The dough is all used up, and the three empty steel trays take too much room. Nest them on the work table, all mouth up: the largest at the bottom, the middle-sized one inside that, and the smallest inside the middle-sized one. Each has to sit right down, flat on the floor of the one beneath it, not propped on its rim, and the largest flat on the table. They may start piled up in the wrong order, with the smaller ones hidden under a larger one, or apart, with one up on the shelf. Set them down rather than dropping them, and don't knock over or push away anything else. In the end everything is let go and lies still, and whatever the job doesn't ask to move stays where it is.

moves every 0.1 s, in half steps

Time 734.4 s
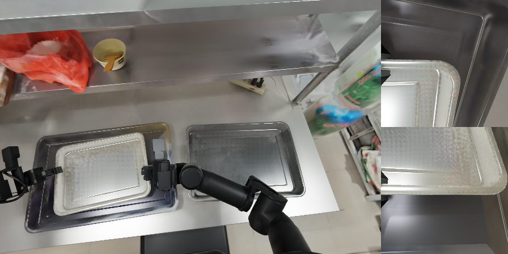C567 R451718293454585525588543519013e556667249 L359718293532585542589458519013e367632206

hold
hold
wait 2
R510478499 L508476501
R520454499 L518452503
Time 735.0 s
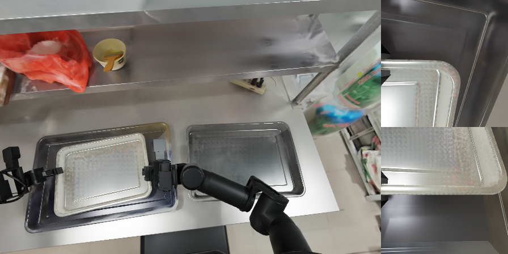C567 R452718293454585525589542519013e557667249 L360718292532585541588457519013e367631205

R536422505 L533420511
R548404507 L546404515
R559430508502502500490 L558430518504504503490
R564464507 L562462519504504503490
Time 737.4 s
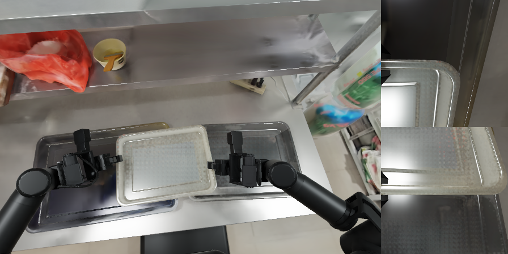C567 R521702295455585528590543512013e611642231 L428702302534586538590458513013e375646209

R574496506 L572492518
R546496504e519474480 L547490513
R548498505500502498490e519474482 L547492513
R560498504500504500490 L560492517502502498490
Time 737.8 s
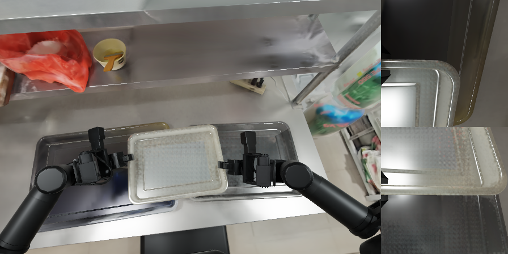C567 R530702295455585528589543512013e616635227 L438703303534586537590459512013e379651213

R574498506 L574492518
R550498505 L546490515e530528518
R550498505500502498490 L549490513
R560498506502504500490 L560490517502502500490
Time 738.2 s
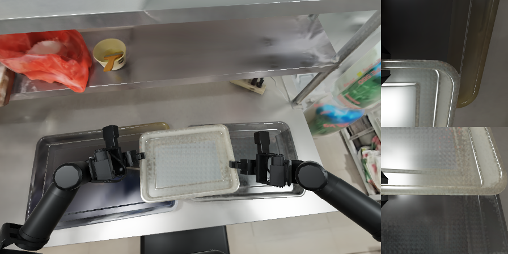C567 R544702296456585529590543510013e621624224 L451703305535586537590459510013e387658218

R574498506 L572492518
R550498505 L549492513
R550498505 L547492511
R560498506500502500490 L558492516502500498490
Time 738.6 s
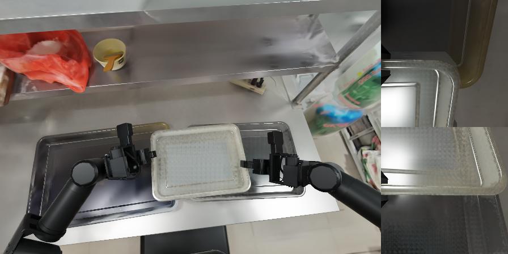C567 R555702296456585530590543509013e623612223 L463703306535586537591459509013e394662222

R574500506 L574492517
R548500505 L549492513
R548500503500504498490 L549492513502502498490
R560498504 L560492517
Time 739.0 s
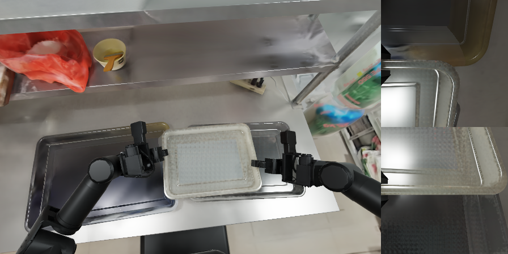C567 R567702297457585530590543508013e624603223 L475703308536586536591459508013e401665227

R574498506 L574490517
R548498505 L547492513502502498490
R548500505500502498490 L547492513
R560500504502504500490 L561492515
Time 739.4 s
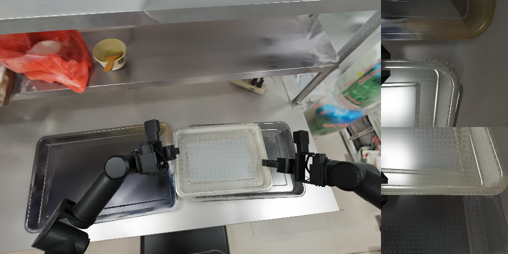C567 R578702297457585531590543507013e623597223 L486703310536586536591459506013e410667232

R574498506e495468505 L575490515502502498490
R548498505 L549492511
R548498507 L547492513
R553498508500502500490 L553492513
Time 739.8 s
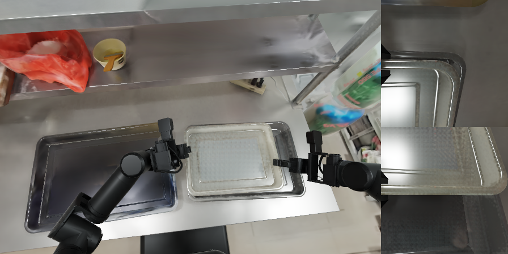C567 R589702298457585531590543506013e623594223 L497703311537586536591459505013e418668236

R554498506 L553490511501502496490
R542498506 L543490512e516488527
R533498507 L533490511e507484525
R527498506 L527490510
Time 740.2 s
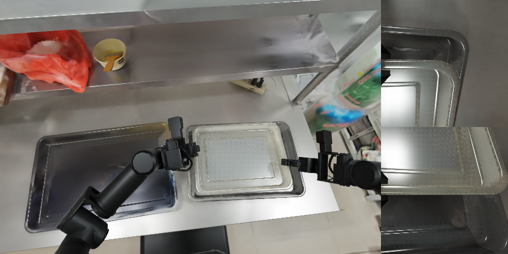C567 R597702298458585531590543505013e623593223 L505703312538586535591458505013e422667240

R523498505502502498490 L523492509
R520498505 L519492509
R516496504 L515490508e497486518
R515494506 L515490508e495484520
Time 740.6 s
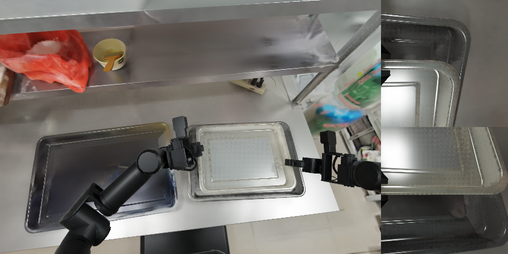C567 R601703298459585532590542504013e622593223 L509703313538586535591458504013e424666242

R513496508 L513490510
R513496506 L513492508
R511496506 L511492508
R507496505 L507492507e496490512
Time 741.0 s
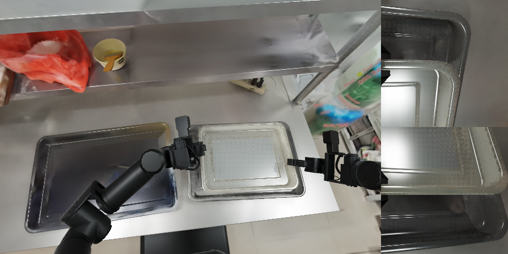C567 R603703298459585532591542504013e622593223 L511703313538586535591458504013e424665244

R503496505 L503492506e492490511
R499496506 L499490508
R499496506 L499490508
R499496506 L499492506
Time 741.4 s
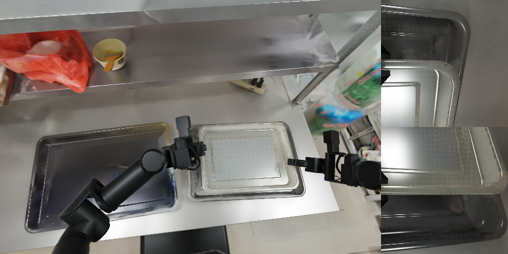C567 R603703298459585532591542504013e622593223 L512703313538586535591458504013e424664245

R499498504 L499492506
L499492506
L499494504
L499496504
L499496504
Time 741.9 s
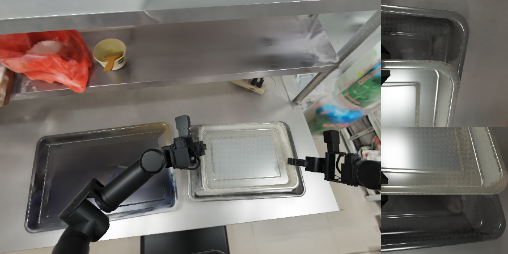C567 R603702299459585532591542504013e623594223 L512702314538585535590458504013e423664245

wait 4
R500520498 L500520500500502500490
R501540494500502500490 L500540498
R499548492 L499552494
R499542494 L499548494
